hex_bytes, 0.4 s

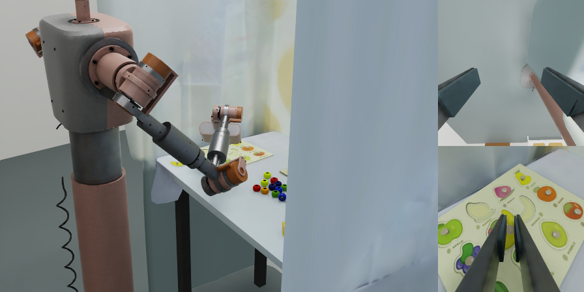R 17 807 1913, 9 70 71, 99 1 -14, 9. L -237 770 2205, -3 100 -1, 56 0 -83, 78. Camera 860, 0 39 92, 100 0 0

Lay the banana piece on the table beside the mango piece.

663673659800800800FA6800800800800800800000
